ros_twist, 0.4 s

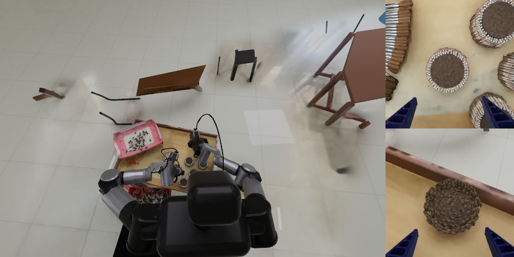R 531 -16 67, 70 16 -70, 21 -98 -1, 76. L 299 136 100, 32 -9 -94, -27 -96 0, 75. Camera 27 40 1240, 45 -3 -89, -5 -100 1

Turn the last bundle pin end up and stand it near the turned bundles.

right_twist: {linear: {x: 0.075, y: 0.018, z: -0.079}, angular: {x: -0.02, y: -0.03, z: 0.02}}
right_gripper: {position: 0.075}
left_twist: {linear: {x: 0.022, y: -0.029, z: 0.093}, angular: {x: -0.23, y: 0.10, z: 0.00}}
left_gripper: {position: 0.076}
